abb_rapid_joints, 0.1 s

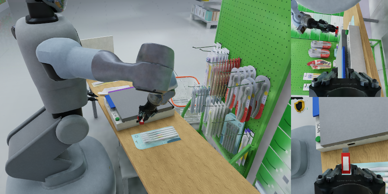R joints 44 34 -103 109 60 -31 -38, 327 -142 537, -18 41 -90, 95 -15 -26, 22. L joints 111 -24 -1 -105 62 4 -57, 182 177 529, 73 -68 -9, -12 0 -99, 23. Camera -36 -909 1229, 38 75 -54, 89 -45 0
T_ROB_R: MoveAbsJ [43.9,34.1,-102.6,108.9,59.9,-31.2,-38.4], vmax, fine, tool0;
T_ROB_R: g_MoveTo 21.6;
T_ROB_L: MoveAbsJ [111.5,-24.3,-0.7,-104.7,61.9,4.4,-57.3], vmax, fine, tool0;
T_ROB_L: g_MoveTo 22.7;

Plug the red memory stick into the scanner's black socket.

T_ROB_R: MoveAbsJ [43.1,36.5,-103.7,113.9,53.3,-33.8,-27.0], vmax, fine, tool0;
T_ROB_R: g_MoveTo 0.0;
T_ROB_L: g_MoveTo 21.9;
